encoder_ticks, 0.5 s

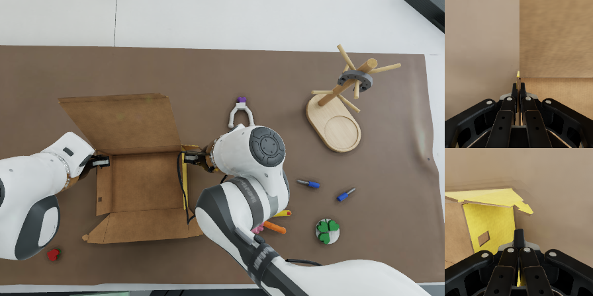R joints 22 23 15 -106 21 141 24, 526 60 73, 2 42 -91, -3 -91 -42, 0. L joints 4 -8 -15 -140 2 148 -14, 531 347 84, 25 2 -97, 7 -100 0, 6. Camera 462 0 751, 15 -2 -99, 1 -100 2
2303,2305,2220,843,2284,3655,2318,0,2094,1962,1872,455,2075,3735,1891,6

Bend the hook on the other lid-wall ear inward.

2260,2276,2219,822,2300,3627,2268,0,2092,1958,1871,451,2071,3736,1892,0
